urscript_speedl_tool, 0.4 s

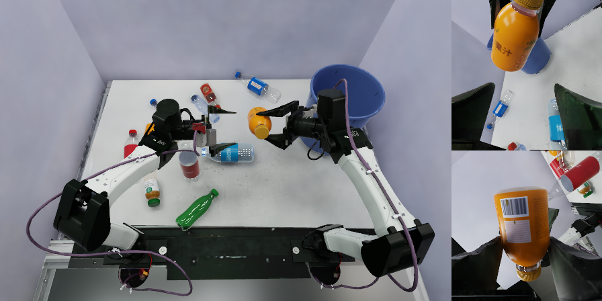R 102 620 450, -81 38 44, 7 82 -57, 62. L 23 656 467, 100 2 5, 2 65 -76, 85. Camera 951, 0 86 51, 100 0 0

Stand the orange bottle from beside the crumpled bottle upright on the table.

speedl(in_tool([-0.001, 0.000, -0.001, 0.00, 0.00, 0.01]), a=5) # right
rq_move(195) # right
speedl(in_tool([0.000, -0.001, 0.001, -0.01, 0.02, 0.06]), a=5) # left
rq_move(14) # left
